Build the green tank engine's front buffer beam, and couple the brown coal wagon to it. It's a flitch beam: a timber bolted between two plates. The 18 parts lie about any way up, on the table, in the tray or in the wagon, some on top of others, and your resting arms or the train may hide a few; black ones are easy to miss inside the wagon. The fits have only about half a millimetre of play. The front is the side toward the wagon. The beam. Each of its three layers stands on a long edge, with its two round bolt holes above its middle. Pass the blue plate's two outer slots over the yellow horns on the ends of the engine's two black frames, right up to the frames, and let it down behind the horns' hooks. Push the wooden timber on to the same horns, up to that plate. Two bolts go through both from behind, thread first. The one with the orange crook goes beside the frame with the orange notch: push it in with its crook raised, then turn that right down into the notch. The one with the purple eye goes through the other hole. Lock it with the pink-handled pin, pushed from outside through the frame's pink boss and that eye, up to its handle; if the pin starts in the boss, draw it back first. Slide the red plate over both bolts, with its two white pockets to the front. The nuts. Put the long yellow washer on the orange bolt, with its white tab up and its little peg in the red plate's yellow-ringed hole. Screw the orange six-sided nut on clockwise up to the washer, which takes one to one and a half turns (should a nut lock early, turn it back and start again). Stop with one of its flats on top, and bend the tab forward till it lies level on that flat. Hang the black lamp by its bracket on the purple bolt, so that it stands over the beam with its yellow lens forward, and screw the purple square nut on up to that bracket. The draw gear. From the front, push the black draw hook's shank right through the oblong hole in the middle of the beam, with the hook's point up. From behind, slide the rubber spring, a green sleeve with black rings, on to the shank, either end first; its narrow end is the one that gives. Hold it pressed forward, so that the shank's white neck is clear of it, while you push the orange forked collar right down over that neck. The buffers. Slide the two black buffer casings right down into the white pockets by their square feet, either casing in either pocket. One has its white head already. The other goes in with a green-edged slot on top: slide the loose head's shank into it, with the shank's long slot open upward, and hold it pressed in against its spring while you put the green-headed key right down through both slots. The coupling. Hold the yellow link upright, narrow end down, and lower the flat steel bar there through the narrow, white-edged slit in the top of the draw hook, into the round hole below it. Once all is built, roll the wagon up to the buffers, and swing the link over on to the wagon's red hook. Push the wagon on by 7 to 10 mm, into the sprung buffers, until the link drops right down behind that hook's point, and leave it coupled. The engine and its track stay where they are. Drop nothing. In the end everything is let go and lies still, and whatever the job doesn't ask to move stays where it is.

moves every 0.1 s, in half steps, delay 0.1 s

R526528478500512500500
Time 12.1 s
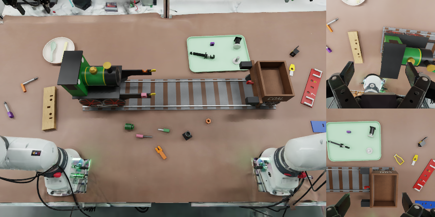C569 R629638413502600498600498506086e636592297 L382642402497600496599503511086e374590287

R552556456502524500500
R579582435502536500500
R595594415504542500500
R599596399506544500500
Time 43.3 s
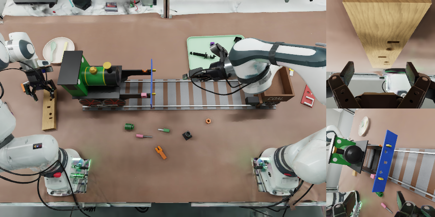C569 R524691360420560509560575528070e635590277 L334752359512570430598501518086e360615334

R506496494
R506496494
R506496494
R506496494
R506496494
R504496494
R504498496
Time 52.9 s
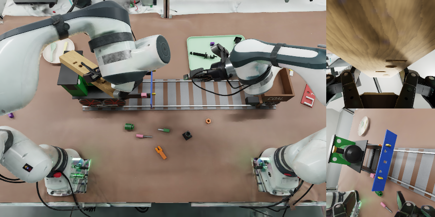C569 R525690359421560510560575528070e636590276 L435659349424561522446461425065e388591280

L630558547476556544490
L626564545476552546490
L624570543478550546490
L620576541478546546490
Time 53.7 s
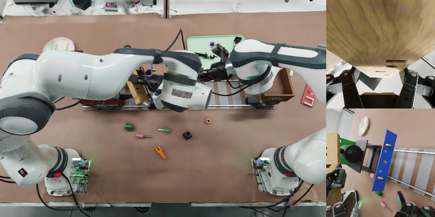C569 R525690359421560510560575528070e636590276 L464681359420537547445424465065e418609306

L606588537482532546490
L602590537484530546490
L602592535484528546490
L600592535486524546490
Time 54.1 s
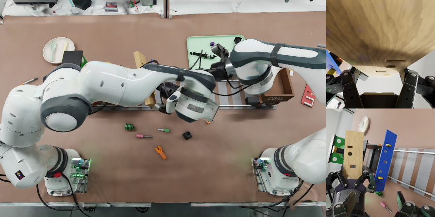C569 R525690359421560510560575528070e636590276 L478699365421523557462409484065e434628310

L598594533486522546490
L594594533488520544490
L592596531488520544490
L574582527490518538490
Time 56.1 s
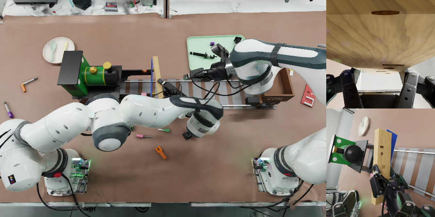C569 R525690359421560510560575528070e636590276 L491717371424492565502400491065e451663304

L508586534472526492490
L508586536470526490490
L508586538470526488490
L508588536472524488490
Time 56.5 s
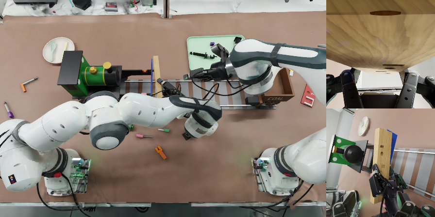C569 R525690359421560510560575528070e636590276 L491717372427492567504400492065e450659304

L510588532472520488490
L510590528474518488490
L512590526474518488490
L512590526474516488490
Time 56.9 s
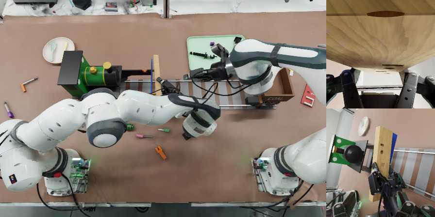C569 R525690359421560510560575528070e636590276 L491717373428493569503400493065e449656305

L512590526474516490490
L512590526474516490490
L512590526474516490490
L506592526474516490490
L500592526474516488490
L494592526474516488490
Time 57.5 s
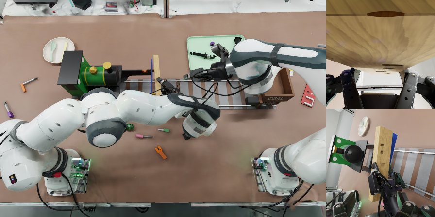C569 R525690359421560510560575528070e636590276 L490717373429493570503400493065e449655306

L492592526474516488490
L494592526474514490490
L494592526474514490490
L494592526474512492490
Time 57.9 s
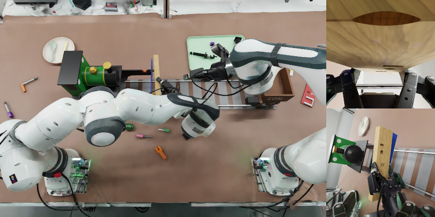C569 R525690359421560510560575528070e636590276 L490717373430494571501400493065e448653306

L494592526474512492490
L494592526474512492490
L494592524474512492490
L494592524474512492490
L494592524474510492490
L494594526474510492490
L494598528474510492490
L494602528474510492490
L494606530474510492490
L494610530474510492490
L494614532474510492490
L494618534474510492490
L494620534474510492490
L494624536474510492490
L494628536474510492490
L494632538474510492490
L494636540474510492490
L494640540474510492490
L494644542474510492490
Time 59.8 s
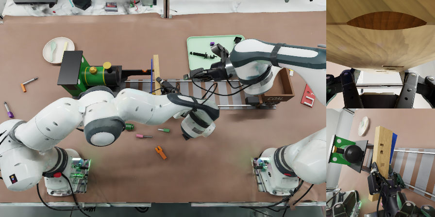C569 R525690359421560510560575528070e636590276 L490717373430494571501400493065e448653306

L494648542472510492490
L494650544472510494490
L494654544472510492490
L494658544472510492490
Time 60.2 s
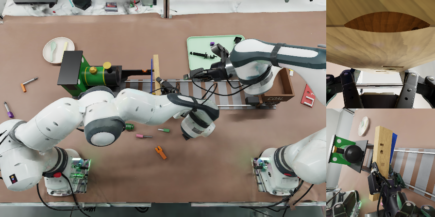C569 R525690359421560510560575528070e636590276 L490717373430494571501400492065e448653306

L494660544472510492490
L496662546470510492490
L496662546470510492490
L496664546468508492490
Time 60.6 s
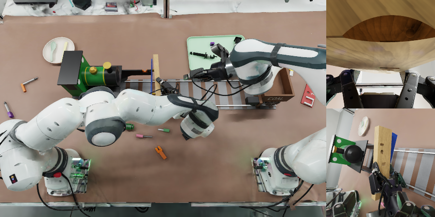C569 R525690359421560510560575528070e636590276 L490718373431492572501400491066e449654306

L496668548468508492490
L496672550468508490490
L496674550468508490490
L496678552468508490490
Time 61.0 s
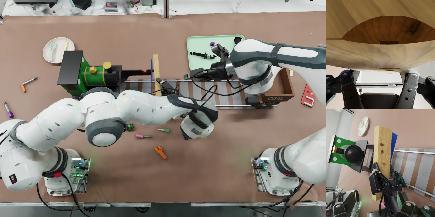C569 R525690359421560510560575528070e636590276 L490718373431491572502401490066e449655306

L496674550466508490490
L496668550466508490490
L496656546464508488490
L496644542464508488490
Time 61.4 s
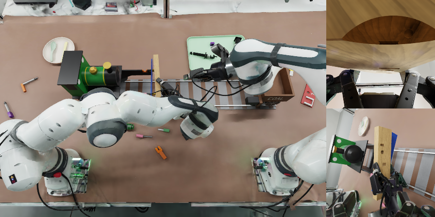C569 R525690359421560510560575528070e636590276 L490718373431490572503401489066e449655306

L496634540464508488490
L496622536464508488490
L496612532464508488490
L496600528464508488490
L496588524464508488490
L496578520466508490490
L496578520466510490490
L496580520468510492490
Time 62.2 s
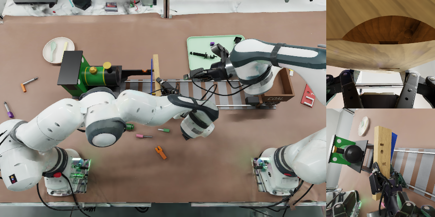C569 R525690359421560510560575528070e636590276 L490718373430493571501400491066e449654306

L496582520470510494490
L496582520472510494490
L496582520472510494490
L496582520472510494490
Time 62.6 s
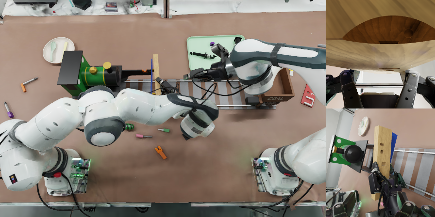C569 R525690359421560510560575528070e636590276 L490718373431494572500400492066e448653306

L496582520472510494490
L496582520472508494490
L502582520472508494490
L508582520472508494490
L512582520472508494490
L512582520472508494490
L512582520472508494490
L512582520472508494490
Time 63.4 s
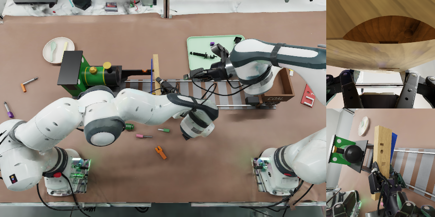C569 R525690359421560510560575528070e636590276 L490718373431494572501400493066e448652306

L512582520474508494490
L512582520474508492490
L512582520474508492490
L512582520474508492490
L512582520474508492490
L508584520470510492490
L504584520466512492490
L500584518464514494490
L496586518462516494490
L496586518462516492490
L496588518464514494490
L496588518466512494490
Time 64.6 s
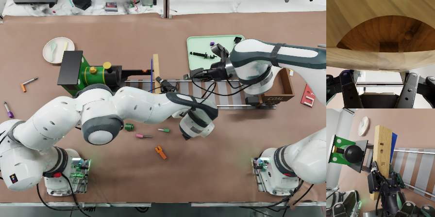C569 R525690359421560510560575528070e636590276 L490717374432497573500400496066e447650307

L496590516468512494490
L496590516470510496490
L496590516470510496490
L496590516470510496490
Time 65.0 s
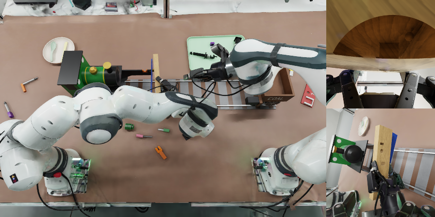C569 R525690359421560510560575528070e636590276 L490717374432498574500400497066e447649307

L496590516470510496490
L496590516470510496490
L496590516470510496490
L496590516470510496490
L496590516470510496490
L496590516470510496490
L496590516470510496490
L496590516470510496490
L496590516470510496490
L496590516470510496490
L496590516470510496490
L496590516470510496490
L496590516470510496490
L496594516470510496490
L496598518470510496490
L496602518470510496490
L496606520470510496490
L496610520470510496490
L496612520470510496490
L496616522470510496490
L496620522470510496490
L496624524470510496490
L496628524470510496490
L496632526470510496490
L496636526470510496490
L496640526470510496490
L496642528470510496490
L496646528470510496490
L496650530470510496490
L496654530470510496490
L496658532470510496490
L496662532470510494490
L496664532470510494490
L494668534468508494490
L494672534468508494490
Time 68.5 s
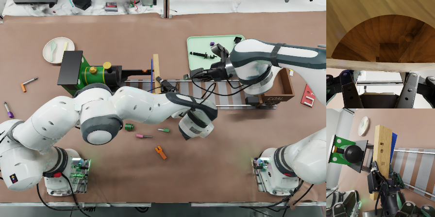C569 R525690359421560510560575528070e636590276 L490717374433496574501400496066e447649307

L494674536468508492490
L494678536466508492490
L494682538466508492490
L494684538466506492490
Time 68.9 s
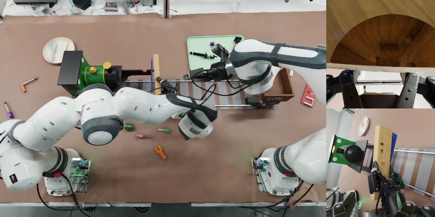C569 R525690359421560510560575528070e636590276 L490717374433495574502400495066e447650306

L494680538466506490490
L494676536464506490490
L494664534464506490490
L494652532464506490490
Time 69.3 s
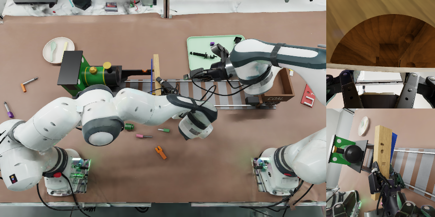C569 R525690359421560510560575528070e636590276 L490718374433494574503400494066e448651306

L494642530464506490490
L494630526464506490490
L494618524464506490490
L494608522464506490490
L494596518464506490490
L494586516464506490490
L494586516464508490490
L494588516466508492490
L494588516468508492490
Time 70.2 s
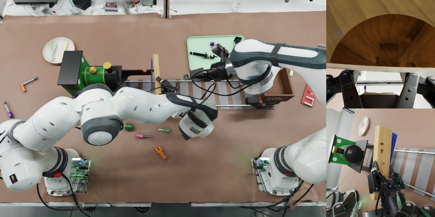C569 R525690359421560510560575528070e636590276 L490717374433497574501400496066e447649306

L494590516470508494490
L494590516470508494490
L494590516470508494490
L494590516470508494490
L494590516470508494490
L500590516470508494490
L506590516470508494490
L512590518470508494490
L512590518470508494490
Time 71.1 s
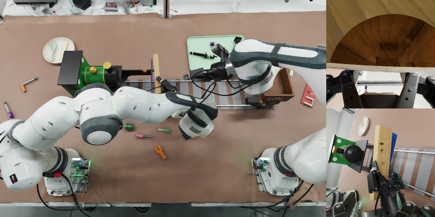C569 R525690359421560510560575528070e636590276 L490717374433498574500400497066e447649306

L512590518470508494490
L512590518470508494490
L512590518470508492490
L512590518472508492490
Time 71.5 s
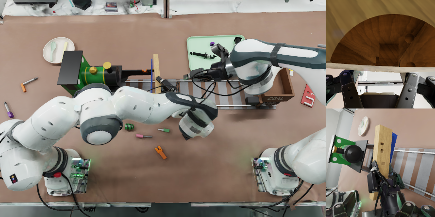C569 R525690359421560510560575528070e636590276 L490717374433498574501400498066e447649306

L510590518472508492490
L510590518472508492490
L510590518472508492490
L506590518472510492490
L502590518470514490490
L498590518470516490490
L494592518470518488490
L496592518470516488490
L496592518472514488490
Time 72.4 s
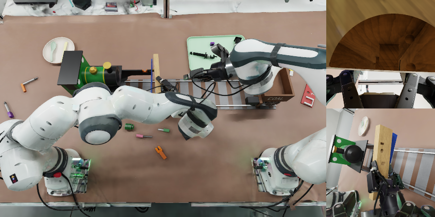C569 R525690359421560510560575528070e636590276 L490717374434498575501400499067e447647306

L494592518472512490490
L494594516474512490490
L494594516474512490490
L494594516474510490490
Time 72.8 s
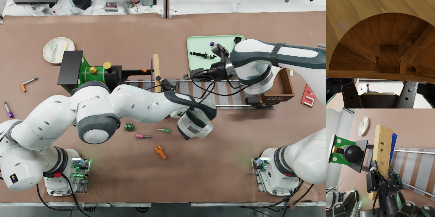C569 R525690359421560510560575528070e636590276 L490717374435499576500400499067e446646307

L494594516474510490490
L494594516474510492490
L494594516474510492490
L494594516474510492490
L494594516474510492490
L494594516474510492490
L494594516474510492490
L494594516474510492490
L494594516474510492490
L494594516474510492490
L494594516474510492490
L494594516474510492490
L494594516474510492490
L494594516474510492490
L494594516474510492490
L494598516474510492490
L494600518474510492490
L494604518474510492490
L494608520474510492490
L494612520474510492490
L494616520474510492490
L494620522474510492490
L494624522474510492490
L494628524474510492490
L494632524474510492490
L494636524474510492490
L494638526474510492490
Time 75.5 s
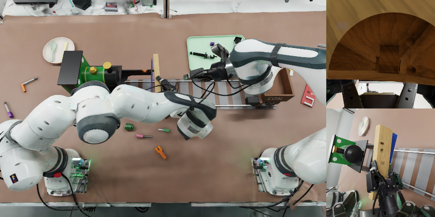C569 R525690359421560510560575528070e636590276 L490717374435500576499400499067e446645307

L494642526472510492490
L494646528472510492490
L494650528472510492490
L494654530472510494490
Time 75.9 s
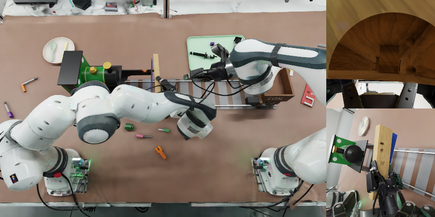C569 R525690359421560510560575528070e636590276 L490717374435499576499400498067e446646307

L494658530472510494490
L494660532472510494490
L494664532470510494490
L494668532470510492490
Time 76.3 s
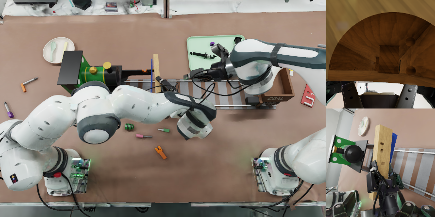C569 R525690359421560510560575528070e636590276 L490717374436499576499400498067e446646307

L494672534470508492490
L494674534468508492490
L494678536468508492490
L494682536468508492490
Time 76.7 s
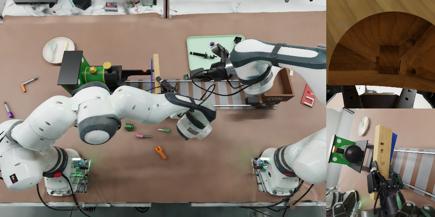C569 R525690359421560510560575528070e636590276 L490717374436497577500400496067e446646306

L494684538466508490490
L494688538466508490490
L494684538464506490490
L494678538464506490490
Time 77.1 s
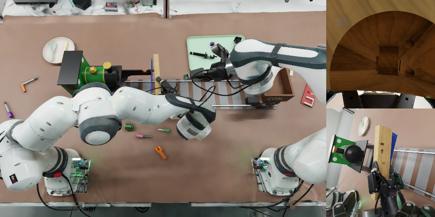C569 R525690359421560510560575528070e636590276 L490718374437496577501400495067e447647306

L494664534464506490490
L494652532464506490490
L494640530464506490490
L494630528464506490490
L494618524464506490490
L494606522464506490490
L494594520464506490490
L494584518464506490490
L494584516464506490490
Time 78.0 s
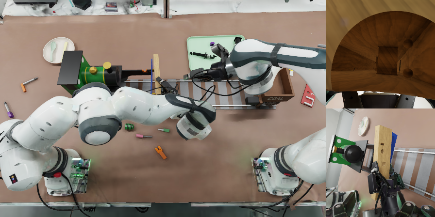C569 R525690359421560510560575528070e636590276 L490718374436497577500400496067e447647306

L494586516466508492490
L492588516470508494490
L492588516470510494490
L494588516472508494490
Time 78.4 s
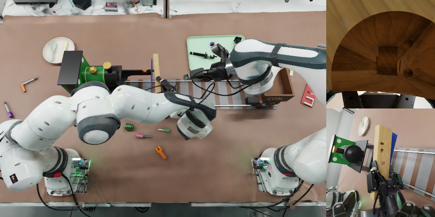C569 R525690359421560510560575528070e636590276 L490717374436500577498400498067e446645306

L494588516472508494490
L494588516472508494490
L494588516472508494490
L500588514472508494490
L506588514472508494490
L512588512472508494490
L512588512472508494490
L512588512472508494490
L512588512472508494490
L512588512472508494490
L512588512472508494490
L512588512472508494490
L512588512472508494490
L512588512472508494490
L512588512472508494490
L508588512470512494490
L504588512470514492490
L498590512468516490490
L494590512468518490490
L494590512468516490490
L496590512470516490490
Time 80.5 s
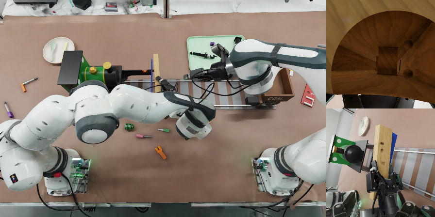C569 R525690359421560510560575528070e636590276 L490717374437501578498400500067e445644307

L494592512470514490490
L494592510472512492490
L494592510472510492490
L494594510474510492490
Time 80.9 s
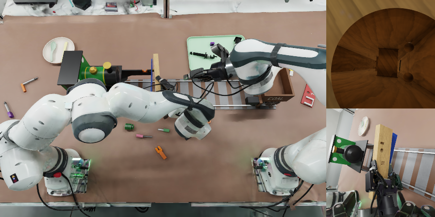C569 R525690359421560510560575528070e636590276 L490717374438502579497400501068e444642307

L494594510474510492490
L494594510474510492490
L494594510474510492490
L494594510474510492490
L494594510474510492490
L494594510474510492490
L494594510474510492490
L494594510474510492490
L494594510474510492490
L494594510474510492490
L494594510474510492490
L494594510474510492490
L494594510474510492490
L494594510474510492490
L500594512474510492490
L506594512474510492490
L512596512474510492490
L512596512474510492490
L512596512474510492490
L512596512474510492490
L512596512474510492490
L512596512474510492490
L512596512474510492490
L512596512474510492490
L512596512474510492490
L512596512474510492490
L508596512474512492490
L504596512474512490490
L500596512474514490490
L496596514474516488490
L496596514474516488490
L496596514474516490490
L496596512474514492490
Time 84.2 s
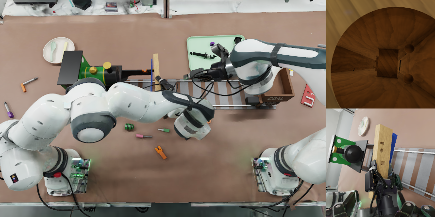C569 R525690359421560510560575528070e636590276 L490717374439503579496400501068e444641307

L496596512474514492490
L496596512474512494490
L496596512474512494490
L496596512474512494490
L496596512474512494490
L502594512474512494490
L506592512474512494490
L512592512474512494490
L512592512474512494490
L512592512474512494490
L512592514474512494490
L512592514474512494490
L512592512474512494490
L512592512474512494490
L512592512474512494490
L512592514474512494490
L506592514474514492490
L500592514474516492490
L496592514474516492490
L496592514474516492490
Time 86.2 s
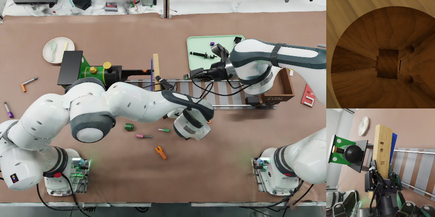C569 R525690359421560510560575528070e636590276 L490717374440503580495400501068e444640307

L496592514474516492490
L496592514474514494490
L496592514474514494490
L496592514474514494490
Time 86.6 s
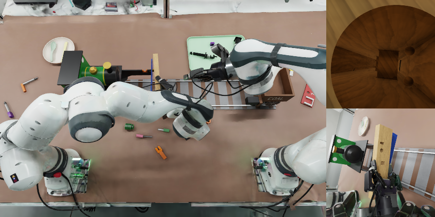C569 R525690359421560510560575528070e636590276 L490717374441504580494400501068e443639307

L496592514474514494490
L496592514474514494490
L496592514474514494490
L502592514474514496490
L508594516474514496490
L512594518474514496490
L512594518474514496490
L512594518474514496490
L512594518474514496490
L512594518474514496490
L512594518474514496490
L512594518474514496490
L512594518474514496490
L512594518474514496490
L506594518474514494490
L500594518474516494490
L496594518474516494490
L496594518474516494490
L496594518474516494490
L496594518474516496490
L496594518474514496490
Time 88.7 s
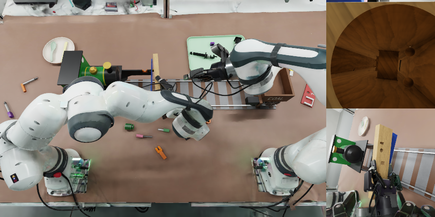C569 R525690359421560510560575528070e636590276 L490717374441505581494400501068e443638307

L496594518474514496490
L496594518474514496490
L496594518474514496490
L496594518474514496490
L502594514474514496490
L508594512474514496490
L512594510474514496490
L512594510474514496490
L512594510474514496490
L512594510474514496490
L512594510474514496490
L512594510474514496490
L512594510474514496490
L512594510474514496490
L512594510474514496490
L506594510474514496490
L500594510474516496490
L496594510474516496490
L496594510474516496490
L496594510474516494490
L496594510474514494490
L496594510474514496490
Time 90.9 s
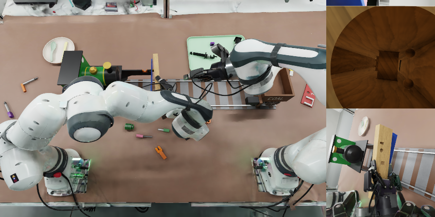C569 R525690359421560510560575528070e636590276 L490717374442505581494400501068e443638307

L496594508474514496490
L496594510474514496490
L496594510474514496490
L496594510474514496490
L502594510474514496490
L508594512474514496490
L512594514474514496490
L512594514474514496490
L512594514474514496490
L512594514474514496490
L512594514474514496490
L512594514474514496490
L512594514474514496490
L512594514474514496490
L512594514474514496490
L506594514474516496490
L500594514474516496490
L496594514474516496490
L496594514474516496490
L496594514474516496490
L496594514474516496490
L496594512474514496490
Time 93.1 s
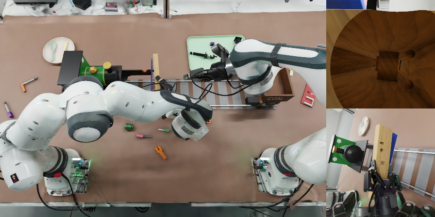C569 R525690359421560510560575528070e636590276 L490717375443505582493400501068e442638307

L496594512474514496490
L496594512474514496490
L496594512474514496490
L496594512474514496490
L502594512474514496490
L508594512474514496490
L512594512474514496490
L512594512474514496490
L512594512474514496490
L512594512474514496490
L512594512474514496490
L512594512474514496490
L512594512474514496490
L512594512474514496490
L512594512474514496490
L506594514474516494490
L500594514474516494490
L496594514474516494490
L496594514474516494490
L496594514474516494490
L496594514474516496490
L496596514474514496490
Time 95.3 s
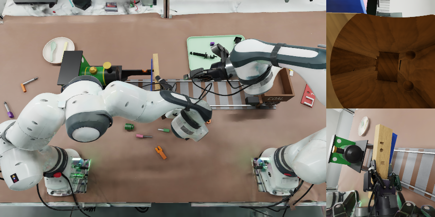C569 R525690359421560510560575528070e636590276 L490717375443505582493400501068e442637307

L496596514474514496490
L496596514474514496490
L496596514474514496490
L496596512474514496490
L492592512474514496490
L488588512474514496490
L484584512474514496490
L480582512474514498490
L476578512474514498490
L474576510476512498490
